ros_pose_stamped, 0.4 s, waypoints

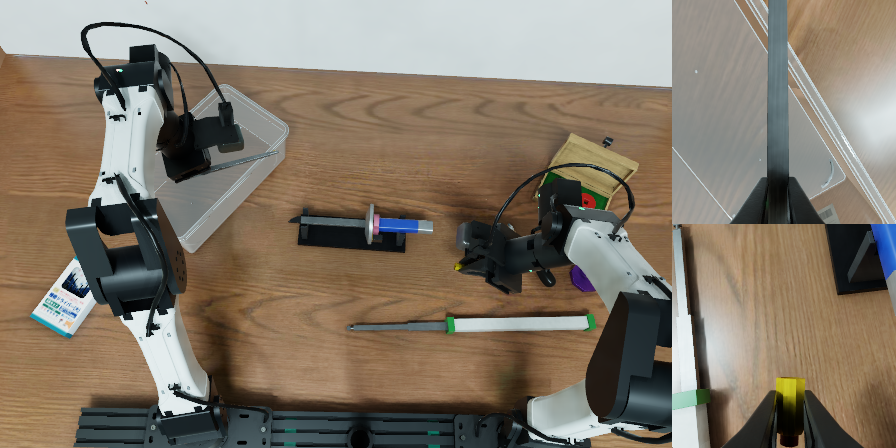R 276 -173 96, 6 63 -77, 99 -14 -3, 13. L 419 293 156, 9 -20 -98, -93 -36 -1, 10. Camera -23 57 933, 41 0 -91, 4 -100 2
right_pose: {position: {x: 0.2761, y: -0.1725, z: 0.0956}, orientation: {x: -0.714, y: -0.613, z: -0.244, w: 0.233}}
right_gripper: {position: 0.0130}
left_pose: {position: {x: 0.4191, y: 0.2929, z: 0.1560}, orientation: {x: 0.821, y: -0.561, z: 0.093, w: 0.059}}
left_gripper: {position: 0.0099}

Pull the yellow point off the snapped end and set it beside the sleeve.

right_pose: {position: {x: 0.2664, y: -0.2078, z: 0.0629}, orientation: {x: -0.701, y: -0.631, z: -0.225, w: 0.246}}
right_gripper: {position: 0.0000}
left_pose: {position: {x: 0.4384, y: 0.3279, z: 0.1260}, orientation: {x: 0.871, y: -0.477, z: 0.096, w: 0.067}}
left_gripper: {position: 0.0000}
